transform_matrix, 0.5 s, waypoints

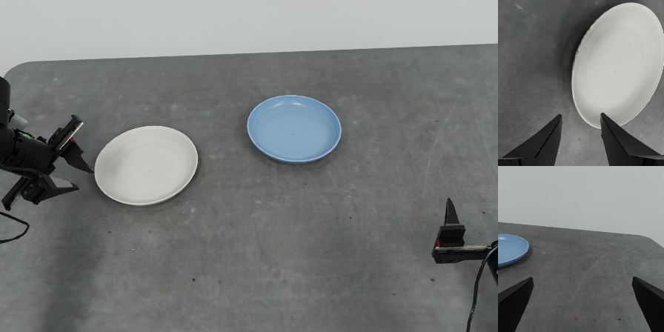R 243 -328 157, 98 -15 -12, -14 -98 13, 90. L 402 267 90, 28 -41 -87, 50 -71 49, 34. Camera -33 28 615, 63 -6 -77, -10 -100 0
right matrix: 0.133 -0.136 0.982 0.243 0.113 -0.982 -0.152 -0.328 0.985 0.131 -0.116 0.157; gripper: 0.090
left matrix: 0.821 0.500 0.276 0.402 0.571 -0.713 -0.408 0.267 -0.007 0.492 -0.870 0.090; gripper: 0.034

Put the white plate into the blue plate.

left matrix: 0.822 0.498 0.276 0.423 0.569 -0.713 -0.409 0.255 -0.007 0.493 -0.870 0.028; gripper: 0.033
